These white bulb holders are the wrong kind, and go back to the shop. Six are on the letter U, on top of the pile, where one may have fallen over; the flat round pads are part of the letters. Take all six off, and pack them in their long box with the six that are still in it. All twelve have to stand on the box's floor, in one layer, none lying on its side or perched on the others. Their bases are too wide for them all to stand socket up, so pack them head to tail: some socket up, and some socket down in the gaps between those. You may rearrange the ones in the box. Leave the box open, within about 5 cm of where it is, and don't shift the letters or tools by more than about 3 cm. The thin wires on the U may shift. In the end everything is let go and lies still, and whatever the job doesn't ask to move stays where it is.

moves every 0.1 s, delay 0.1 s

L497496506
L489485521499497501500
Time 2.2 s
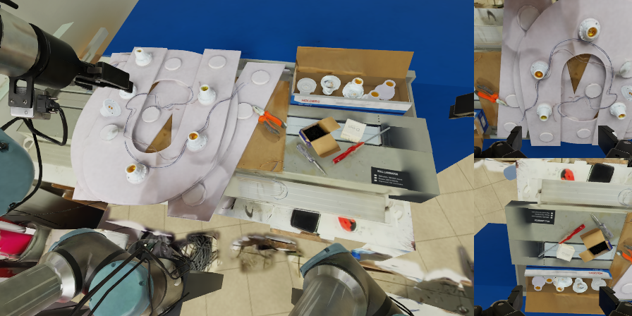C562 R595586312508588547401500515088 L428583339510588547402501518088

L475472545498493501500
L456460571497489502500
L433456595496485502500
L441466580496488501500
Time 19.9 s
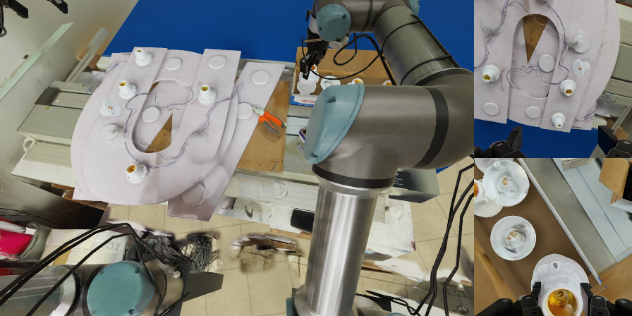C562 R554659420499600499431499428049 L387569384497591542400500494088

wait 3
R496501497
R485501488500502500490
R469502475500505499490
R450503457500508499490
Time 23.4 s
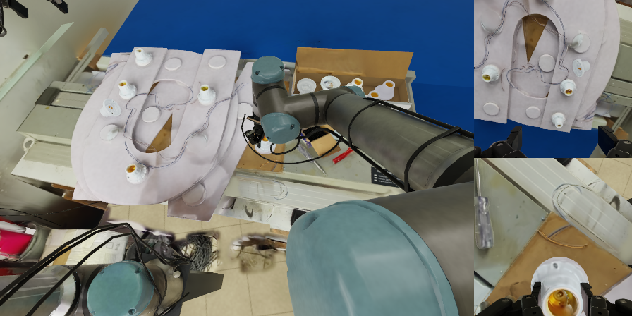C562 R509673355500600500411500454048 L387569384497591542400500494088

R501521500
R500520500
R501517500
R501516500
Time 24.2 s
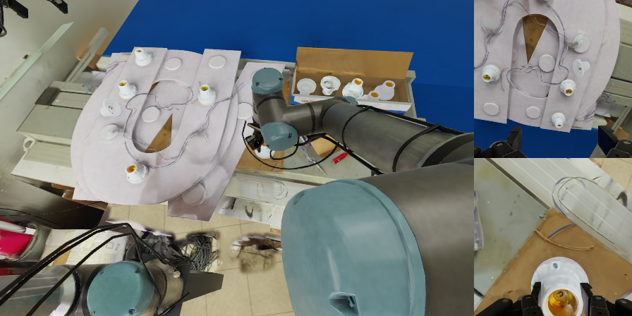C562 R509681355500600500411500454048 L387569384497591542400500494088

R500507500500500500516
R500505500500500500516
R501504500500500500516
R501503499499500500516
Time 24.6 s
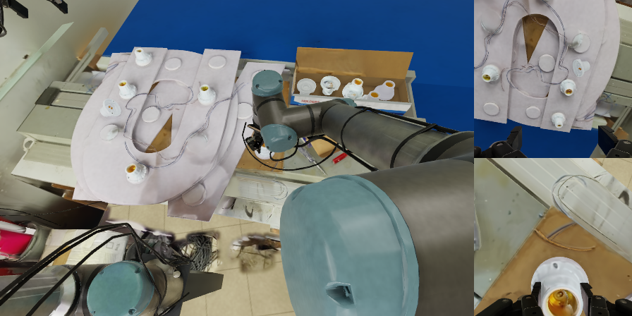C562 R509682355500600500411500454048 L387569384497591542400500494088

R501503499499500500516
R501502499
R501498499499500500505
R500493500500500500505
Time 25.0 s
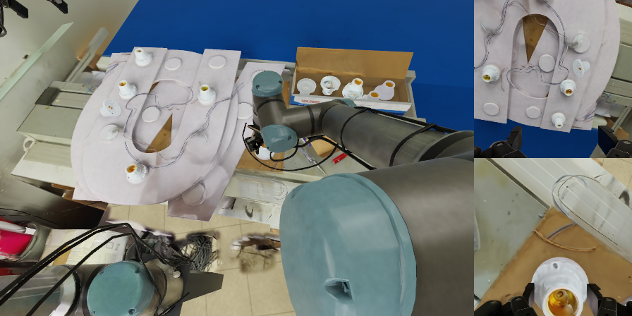C562 R510682354500600500411500454064 L387569384497591542400500494088

R500486501500500500511
R500481501501500500511
R500476502501500500515
R500474501501500500513
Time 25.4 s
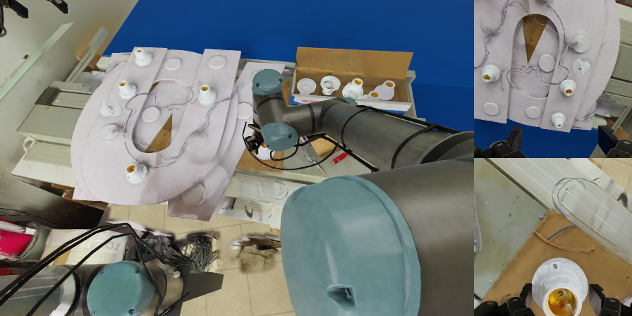C562 R510680354500600499411499454072 L387569384497591542400500494088

R500474501501500500517
R500473501501500500513
R500479501500500500510
R500484501500500500507
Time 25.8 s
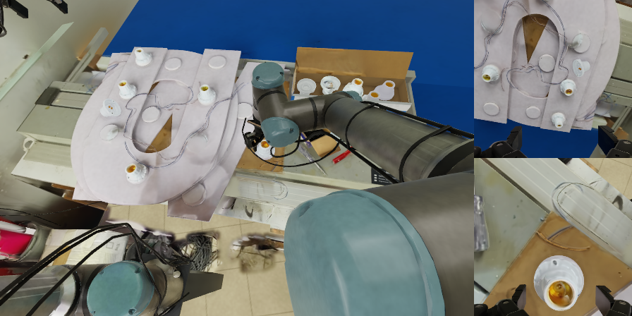C562 R510675354500600499411499454085 L387569384497591542400500494088

R500490501
R500493501
R499495502
R499496501
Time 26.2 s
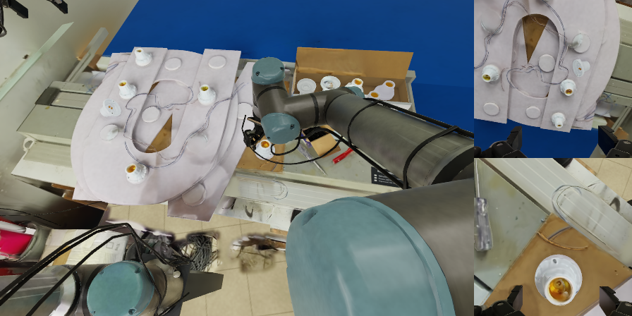C562 R510672354500600499411499454088 L387569384497591542400500494088

R499498501
hold
hold
hold
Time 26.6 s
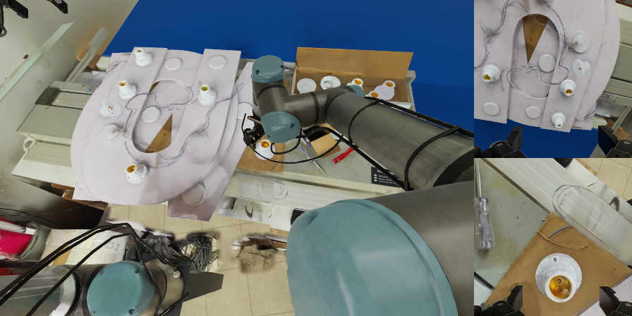C562 R509672355500600499411499454088 L387569384497591542400500494088

hold
R502500506500499500500
R507498521500498500500
R516495544500495500500
R528492569500493500500
R542490593500490500500
R555489610500488500500
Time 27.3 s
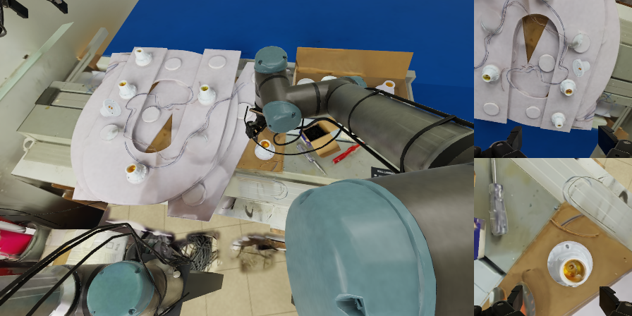C562 R513670366500600500413500450088 L387569384497591542400500494088

R547492589500490500500
R557493594499490500500
R566495596499489500500
R577497600499488500500
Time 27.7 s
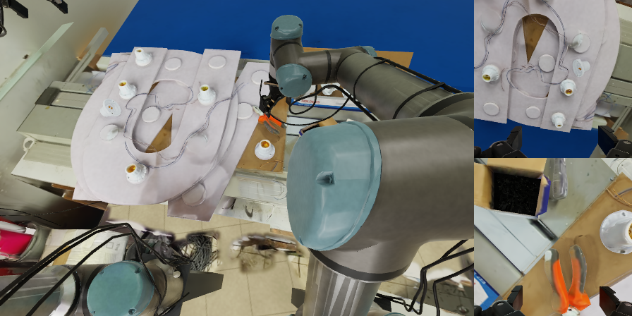C562 R526667390500600500418500443088 L387569384497591542400500494088

R564499578499490500500
R567501573500490500500
R565502563500491500500
R561503556500492500500
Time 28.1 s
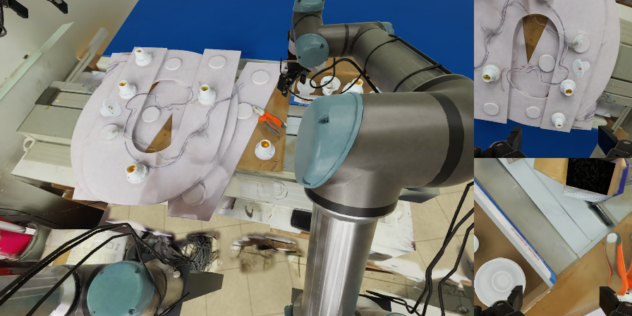C562 R542666411500600500423500436088 L387569384497591542400500494088

R551503544499493500500
R536503529499495500500
R522503516499497500500
R512503508
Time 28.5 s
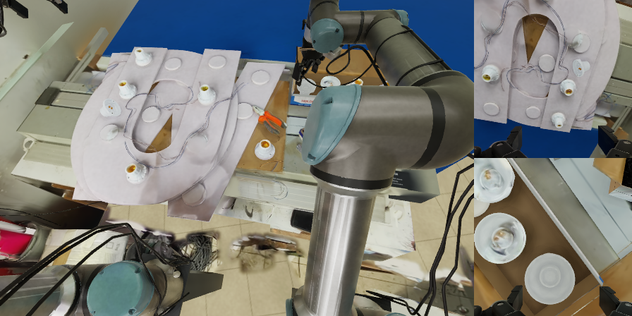C562 R553666421500600500427500432088 L387569384497591542400500494088

R506503503
R503503501
R502503500
R502503500
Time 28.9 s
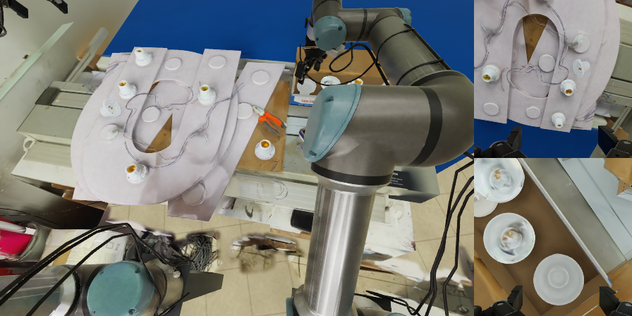C562 R554667422500600500427500431088 L387569384497591542400500494088

R501502499
hold
hold
hold
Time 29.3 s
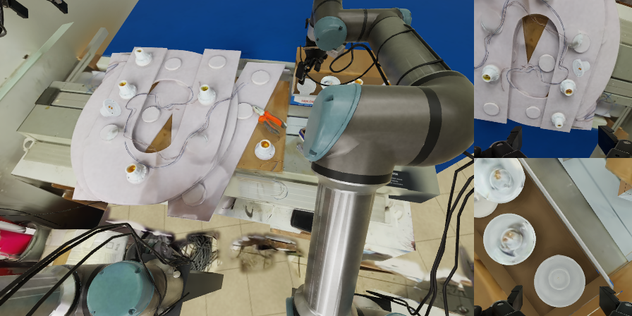C562 R555667422500600500427500431088 L387569384497591542400500494088

hold
R499504500
R499506500
R499511500500500500494
R499515501500500500494
R499518500500500500494
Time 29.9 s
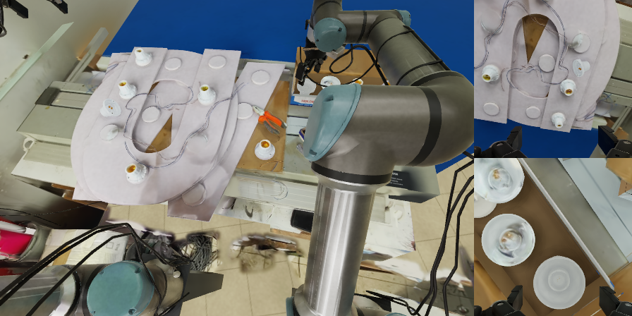C562 R555669421500600499427499431088 L387569384497591542400500494088

R499519501
R499520501
R499520501
R499518501
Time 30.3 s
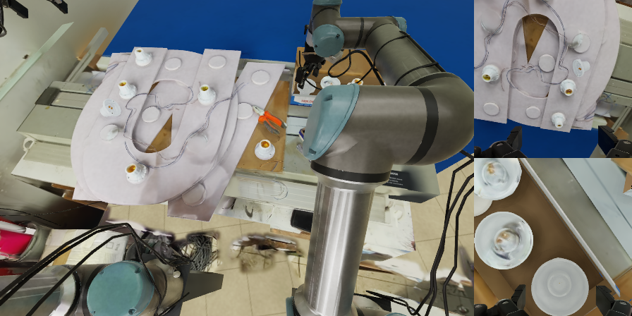C562 R555673421500600499427499431082 L387569384497591542400500494088

R499517500
R499514500
R499511500
R499507501
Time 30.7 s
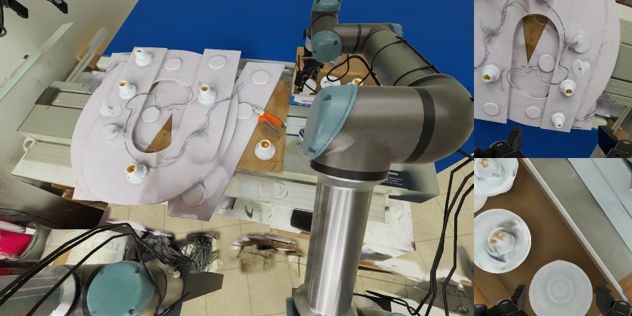C562 R554677421500600499427499431082 L387569384497591542400500494088

R499505501
R499502501500500500460
R499500501500500500460
R500500500500500500460
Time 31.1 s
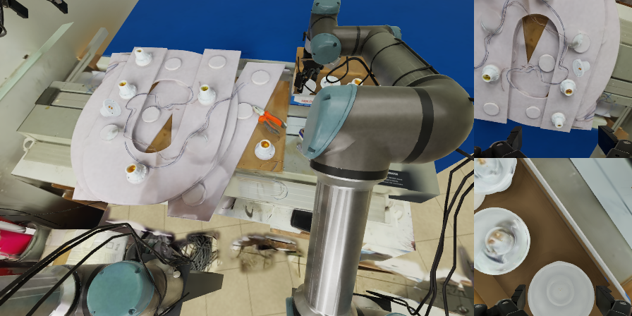C562 R554678421500600499427499431082 L387569384497591542400500494088

R500499501
R500499501501500500460
R500499501501500500460
R500495501501500500460
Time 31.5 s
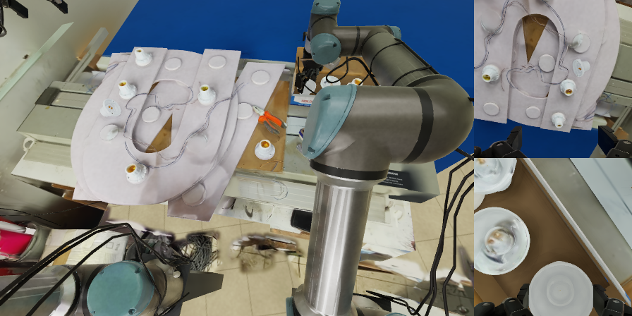C562 R554678421500600499427499431074 L387569384497591542400500494088

R500491500500500500460
R500485500
R500480500
R500475501
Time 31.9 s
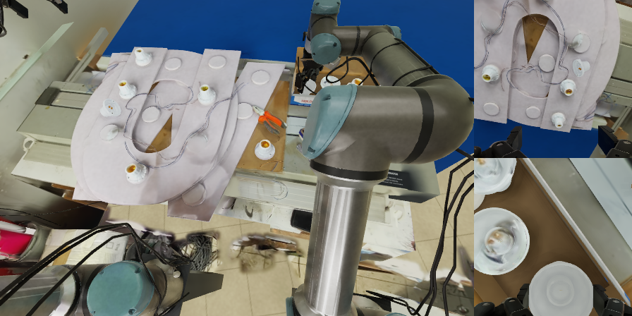C562 R554677421500600499427499431074 L387569384497591542400500494088

R500473501
R500472501
R500472501
R500471501
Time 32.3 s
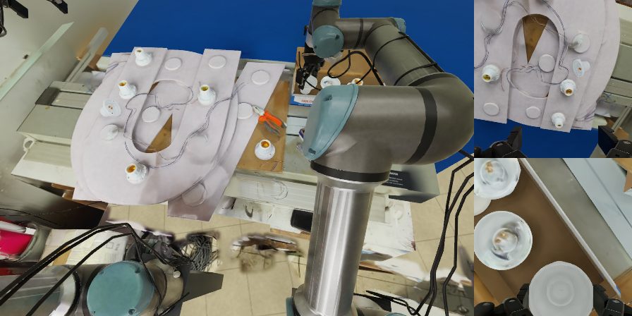C562 R554671421500600499427499431074 L387569384497591542400500494088

R500471501
R500471501
R500472500
R500478500
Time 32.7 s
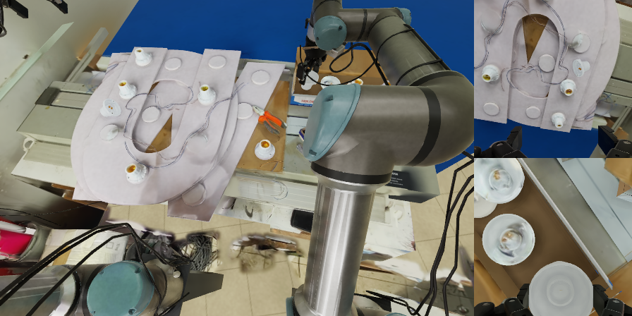C562 R554666421500600499427499431074 L387569384497591542400500494088

R500484500
R500489500
R500492501
R500494501
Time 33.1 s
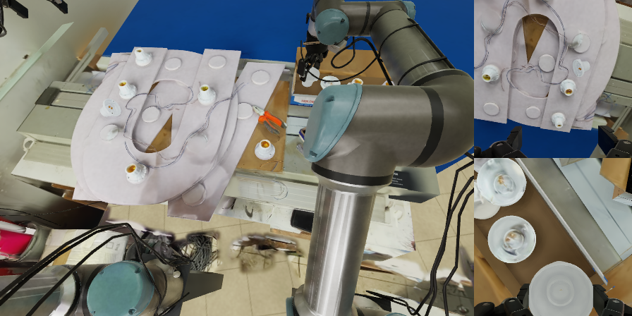C562 R554662421500600499427499431074 L387569384497591542400500494088

R500497501
hold
hold
hold
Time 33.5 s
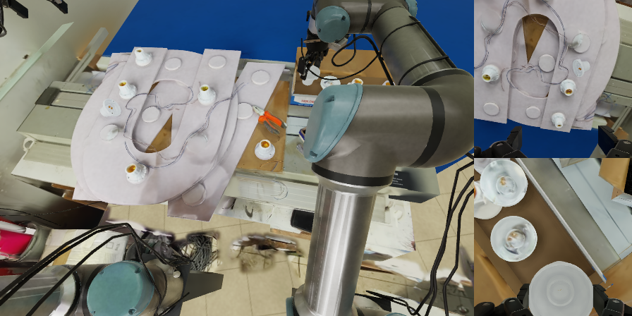C562 R554661422500600499427499431074 L387569384497591542400500494088

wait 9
R518500499500503500490
R566500497500509500490
R631499489500517500490
R623498490500515500490
R668495476501521500490
R629495478501516500490
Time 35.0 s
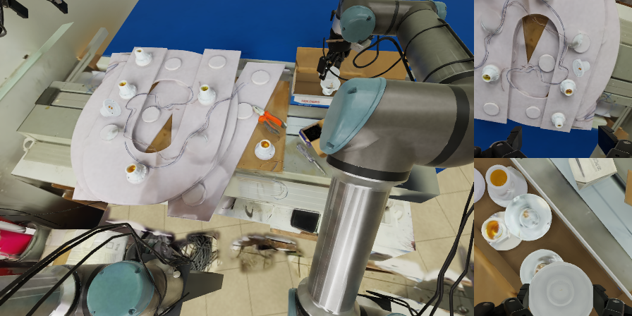C562 R581662420500600499420499440074 L387569384497591542400500494088

R658494463501520499490
R620495469501516499490
R632494459500518499490
R597495467500513500490
